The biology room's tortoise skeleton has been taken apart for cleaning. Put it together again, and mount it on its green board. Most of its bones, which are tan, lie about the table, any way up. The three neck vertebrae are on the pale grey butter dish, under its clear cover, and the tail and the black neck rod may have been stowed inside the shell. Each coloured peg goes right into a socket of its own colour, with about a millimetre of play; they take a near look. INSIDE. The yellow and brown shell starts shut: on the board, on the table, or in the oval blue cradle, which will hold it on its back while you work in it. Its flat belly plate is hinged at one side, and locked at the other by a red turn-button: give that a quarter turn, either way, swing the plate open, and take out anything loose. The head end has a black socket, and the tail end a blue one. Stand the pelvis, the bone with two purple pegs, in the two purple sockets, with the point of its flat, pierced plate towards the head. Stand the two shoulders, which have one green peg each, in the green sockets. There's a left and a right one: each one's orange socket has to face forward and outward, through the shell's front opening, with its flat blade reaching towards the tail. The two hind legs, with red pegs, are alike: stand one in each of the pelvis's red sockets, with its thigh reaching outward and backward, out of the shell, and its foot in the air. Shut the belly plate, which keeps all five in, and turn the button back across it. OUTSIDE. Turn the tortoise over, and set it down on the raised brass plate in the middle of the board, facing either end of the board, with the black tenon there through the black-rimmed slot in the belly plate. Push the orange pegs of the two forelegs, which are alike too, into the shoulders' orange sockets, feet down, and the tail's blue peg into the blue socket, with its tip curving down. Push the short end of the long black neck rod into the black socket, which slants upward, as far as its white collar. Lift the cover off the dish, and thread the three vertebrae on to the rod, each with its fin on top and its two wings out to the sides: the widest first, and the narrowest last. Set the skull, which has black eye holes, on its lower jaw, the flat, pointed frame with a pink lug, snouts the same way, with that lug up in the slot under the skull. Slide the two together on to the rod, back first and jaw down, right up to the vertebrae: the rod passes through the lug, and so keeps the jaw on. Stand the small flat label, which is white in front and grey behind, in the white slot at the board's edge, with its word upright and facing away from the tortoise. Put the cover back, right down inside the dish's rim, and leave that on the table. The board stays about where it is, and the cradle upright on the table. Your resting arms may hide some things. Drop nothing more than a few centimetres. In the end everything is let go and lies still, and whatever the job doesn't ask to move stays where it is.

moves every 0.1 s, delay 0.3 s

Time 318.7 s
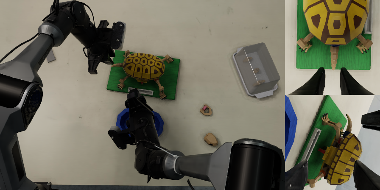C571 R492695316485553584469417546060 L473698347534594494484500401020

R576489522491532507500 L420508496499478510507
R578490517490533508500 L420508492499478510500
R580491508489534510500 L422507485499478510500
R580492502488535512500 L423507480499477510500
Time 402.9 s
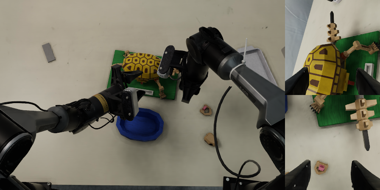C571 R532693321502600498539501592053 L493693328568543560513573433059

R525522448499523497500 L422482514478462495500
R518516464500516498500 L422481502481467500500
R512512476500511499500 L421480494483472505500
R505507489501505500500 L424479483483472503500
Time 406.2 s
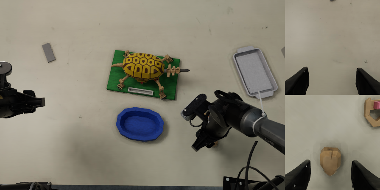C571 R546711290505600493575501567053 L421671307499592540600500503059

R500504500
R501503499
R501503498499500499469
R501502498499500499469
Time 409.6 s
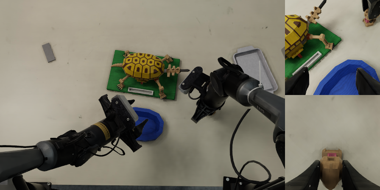C571 R544709312499600501567500574029 L496693302562557554553519418059

L547514478519512499500
L539511492510505499500
L528508498506502499500
L514505500503501500500
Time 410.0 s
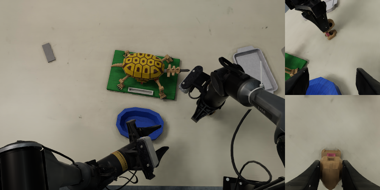C571 R544708313499600502567499574030 L512699287576541550531544416059

L505503500
L501502499
L500502499
L500502499
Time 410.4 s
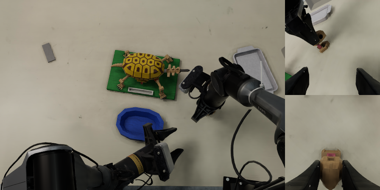C571 R544708313499600502567499574030 L521701286578538550529549418059

L500502499
L500502499
hold
hold
hold
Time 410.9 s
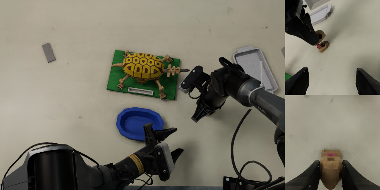C571 R544708313499600502567499574030 L521702286578538550529549418059

hold
hold
hold
R499502500
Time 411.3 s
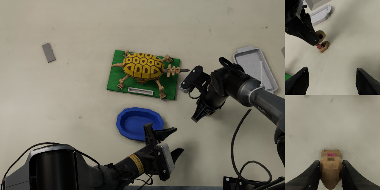C571 R544708313499600502567499574030 L521702286578537550529550418059

R499503501498500500490
R499503500
R499503500
R500503499
R500503499
R500503499
R500503499
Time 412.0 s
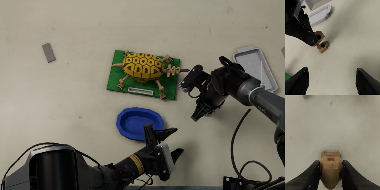C571 R544708313498600503567499574030 L521702286578537550529550418059

R500502499
hold
hold
hold
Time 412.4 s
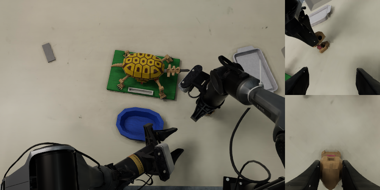C571 R544709313498600501567500574030 L522702286578537550529550418059

R500502500
R500503500
R500502500
hold
R500502500
R500502500
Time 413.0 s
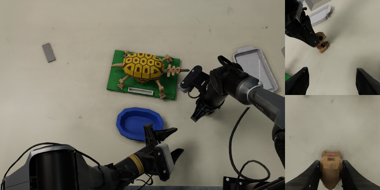C571 R544709313499600500567501574030 L522702286578537550529550418059

R500503500
R500504500
R500505500
R500505499
R501507499
R501509499
R500510499
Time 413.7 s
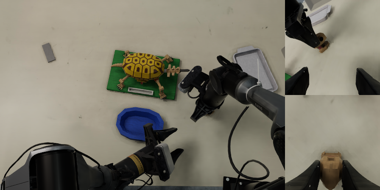C571 R544710313499600500567501574030 L521702286578537550529550418059

R500509499
R500506499
R501504499
R501502499
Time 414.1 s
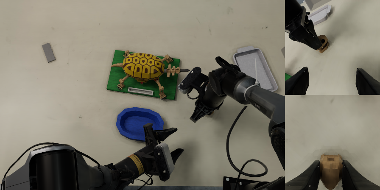C571 R544712313499600500567501574030 L521702286578537550529550418059

R501502498
R501502498
R501502498
hold
hold
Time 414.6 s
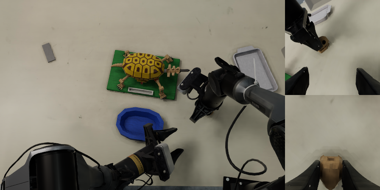C571 R544713313499600500567501574030 L521702286578537550529550418059

hold
R500500500500500500514
R500500500500500500512
R500500500500500500508
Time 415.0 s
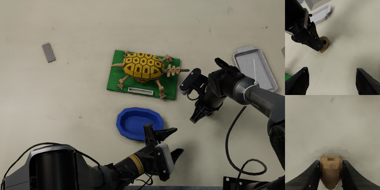C571 R544713313499600500567501574030 L521702286578537550529550418059

hold
hold
hold
R500490500
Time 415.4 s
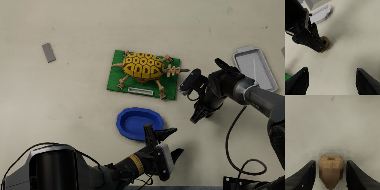C571 R544714313499600500567501574041 L521702286578537550529550418059

R500480500
R500473501
R500470502
R500478502
R501487501
R501492501
R500494502
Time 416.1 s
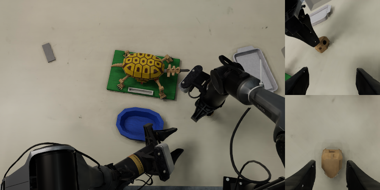C571 R544708313498600500567501574041 L521702286578537550529550418059

R500494502
R500494502
R500495502
R500497502
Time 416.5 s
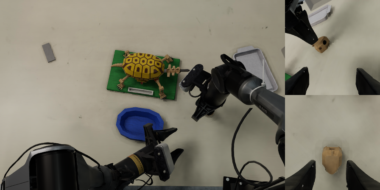C571 R544706313498600500567501574041 L521702286578537550529550418059

hold
hold
hold
hold
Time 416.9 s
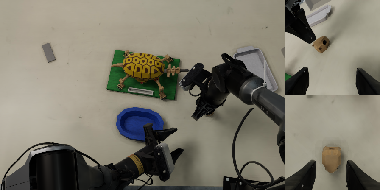C571 R544705313498600501567501574041 L521702286578537550529550418059

R499497497501499505500 L498499506497498500500
R498495493502498509500 L496498513495496500500
R496493489507497518513 L488495530488490500500
R493494486511496525513 L481490546482485500500
R501499492518499523507 L470485556477481500500
R508505498522502518500 L463481559475480499500
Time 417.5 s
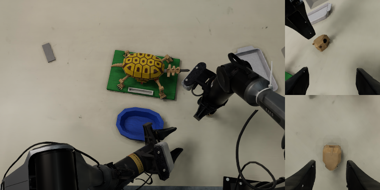C571 R544703312492600502566504575044 L520702288577539551530548418059

R514508502519504509500 L454479555476479500500
R515508503514505503500 L448479551478479500500
R510505503508504500500 L442478544481478501500
R506504501504502499500 L438478539482478502500
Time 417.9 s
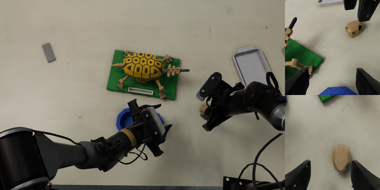C571 R544703309468593518565507576053 L510698305565552555548528417059

R503503500 L433477531484479503500
R502503499 L430476525486478504500
R502503498 L451483515491487502500
R502503498 L450482510490487501500
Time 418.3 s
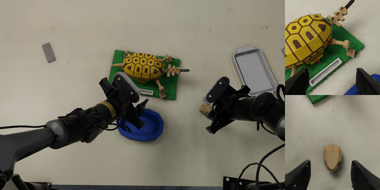C571 R547704310467590528567501574053 L491692319550565557568511427059

R501502498 L443480506489485501500
L431475501487481500500
L427474494486478500500
L426476485486476501500
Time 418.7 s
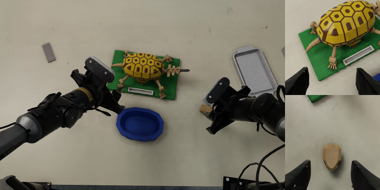C571 R547704310468590529567500574053 L473687324536574557580507440059

L427477479486475502500
L429478472487474502500
L431479466487473502500
L441481464488475502500
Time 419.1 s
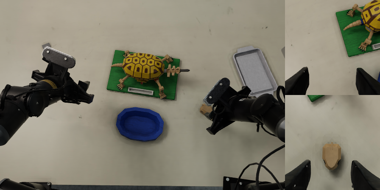C571 R547704310468590529567500574053 L453681324525581553591500458059

L450483464490477502500
L466486472493483501500
L477489479495488501500
L488492488497494500500
